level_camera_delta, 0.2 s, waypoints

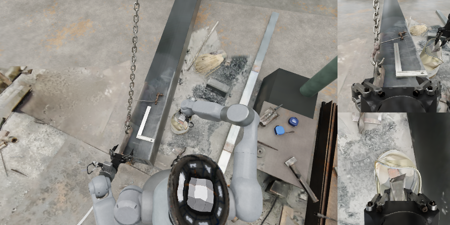R 89 1293 551, -5 97 22, -87 -15 48, 31. L -278 1141 287, 22 58 79, 96 1 -28, 97. Camera 1546, -1 91 41, 100 2 0

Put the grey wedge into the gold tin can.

R493581501501515498469
